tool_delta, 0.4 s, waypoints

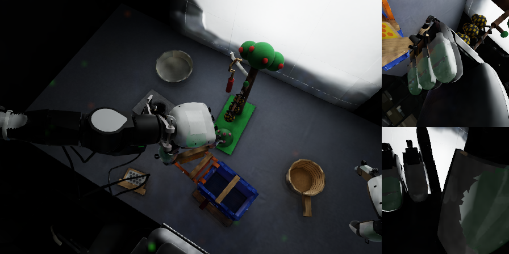R 369 555 55, -29 91 28, -19 24 -95, 95, tips 29 132 73, 30 10 82, 22 75 8, 38 73 -4, 53 71 -16. L 0 579 169, 15 91 -39, 94 0 35, 83, tips 22 -126 81, 23 -19 85, 19 -74 16, 36 -73 4, 52 -73 -8. Camera 740, 0 93 37, 100 0 0

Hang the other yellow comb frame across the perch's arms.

R502499499500500500500 L515498517487504469483t500500500
